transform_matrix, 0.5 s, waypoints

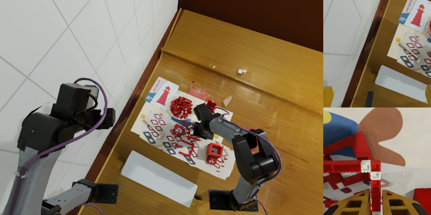R 304 -182 50, 2 0 -100, -26 -97 0, 8. L 269 252 409, 48 -1 -88, 0 -100 1, 93. Camera 75 21 997, 36 1 -93, 5 -100 1
right matrix: 0.965 -0.262 0.019 0.304 -0.262 -0.965 -0.005 -0.182 0.020 -0.001 -1.000 0.050; gripper: 0.008
left matrix: 0.879 0.003 0.477 0.269 0.007 -1.000 -0.007 0.252 0.477 0.009 -0.879 0.409; gripper: 0.093

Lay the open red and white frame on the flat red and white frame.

right matrix: 0.961 -0.266 0.071 0.317 -0.266 -0.964 -0.023 -0.180 0.075 0.003 -0.997 0.056; gripper: 0.003
